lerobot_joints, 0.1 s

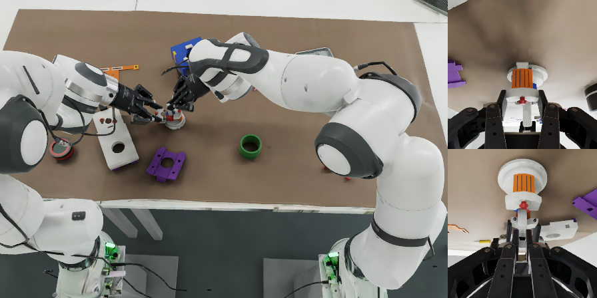R joints 48 25 -4 -106 67 139 73, 432 177 94, -15 70 -70, -98 -21 0, 12. L joints 5 -4 -15 -149 -68 129 -47, 420 223 60, 4 -71 -70, 100 6 0, 43. Camera -181 9 1031, 44 0 -90, 3 -100 2
{"right_j1.pos": 47.6, "right_j2.pos": 25.0, "right_j3.pos": -3.5, "right_j4.pos": -106.0, "right_j5.pos": 67.1, "right_j6.pos": 138.7, "right_j7.pos": 73.5, "right_grip.pos": 14, "left_j1.pos": 5.1, "left_j2.pos": -3.9, "left_j3.pos": -15.1, "left_j4.pos": -148.7, "left_j5.pos": -67.7, "left_j6.pos": 129.2, "left_j7.pos": -46.9, "left_grip.pos": 49}

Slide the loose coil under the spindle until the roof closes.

{"right_j1.pos": 47.6, "right_j2.pos": 25.1, "right_j3.pos": -3.5, "right_j4.pos": -105.8, "right_j5.pos": 67.0, "right_j6.pos": 138.6, "right_j7.pos": 73.5, "right_grip.pos": 0, "left_j1.pos": 4.6, "left_j2.pos": -2.1, "left_j3.pos": -15.8, "left_j4.pos": -147.1, "left_j5.pos": -68.1, "left_j6.pos": 130.3, "left_j7.pos": -47.5, "left_grip.pos": 3}
